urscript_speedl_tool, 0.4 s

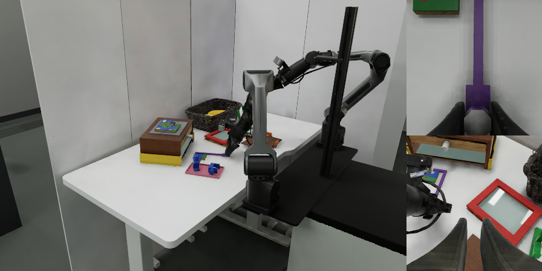R 275 367 1403, -82 57 -1, -1 0 100, 12. L 107 611 1292, -42 90 8, 18 -1 98, 18. Camera 636, 0 38 92, 100 -1 0

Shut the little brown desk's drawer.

speedl(in_tool([0.000, 0.000, 0.000, 0.00, 0.00, 0.00]), a=5) # right
rq_move(225) # right
speedl(in_tool([-0.088, 0.005, -0.058, -0.02, 0.01, 0.01]), a=5) # left
rq_move(246) # left
